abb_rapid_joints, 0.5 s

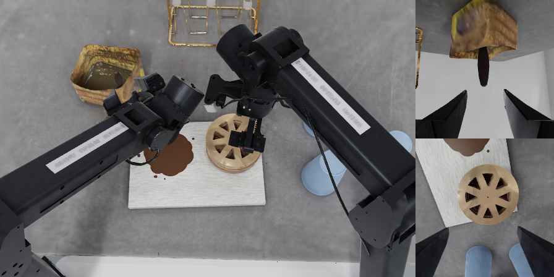R joints 36 114 113 -85 -3 -42, 314 -65 172, 0 7 -100, 98 -19 -2, 81. L joints -39 97 71 -35 -58 123, 388 179 181, 72 50 -48, -57 82 2, 43. Camera 3 2 856, 38 2 -93, 2 -100 -1
T_ROB_R: MoveAbsJ [35.9,114.4,113.2,-84.9,-2.7,-42.3], vmax, fine, tool0;
T_ROB_R: g_MoveTo 81.5;
T_ROB_L: MoveAbsJ [-38.6,97.4,71.1,-35.2,-57.9,123.1], vmax, fine, tool0;
T_ROB_L: g_MoveTo 43.4;

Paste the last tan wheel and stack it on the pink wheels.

T_ROB_R: MoveAbsJ [33.1,108.2,105.8,-84.4,-2.7,-45.5], vmax, fine, tool0;
T_ROB_L: MoveAbsJ [-38.2,97.2,70.7,-35.0,-57.7,122.9], vmax, fine, tool0;
T_ROB_L: g_MoveTo 44.6;
